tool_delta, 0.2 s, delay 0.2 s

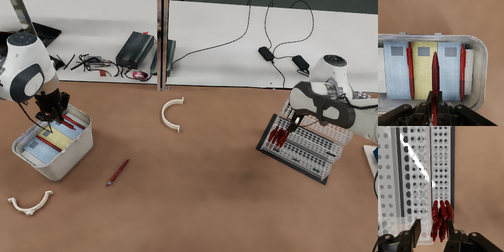R 493 912 660, 0 100 -1, -49 -1 -87, 44. L -384 872 607, 0 100 1, 50 -1 86, 9. Camera 1097, 7 82 57, 100 -9 0

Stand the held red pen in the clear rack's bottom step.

R467547453496492495501 L443514485494488490492
